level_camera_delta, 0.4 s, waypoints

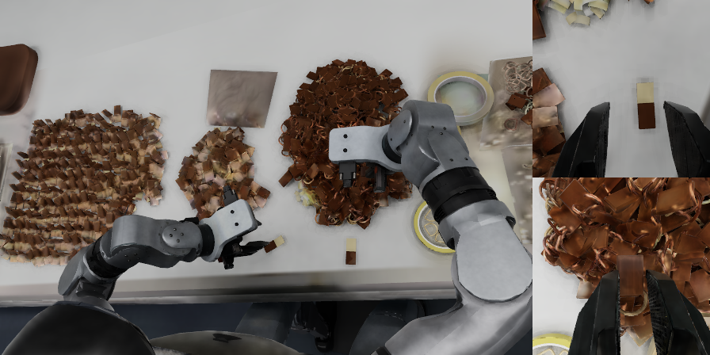R -71 633 185, -47 88 1, 6 2 100, 14. L -260 647 96, 47 87 17, 38 -2 -92, 32. Camera 705, -35 90 27, 93 36 0

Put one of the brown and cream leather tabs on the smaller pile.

R480508523500515499518 L498522486503502499501
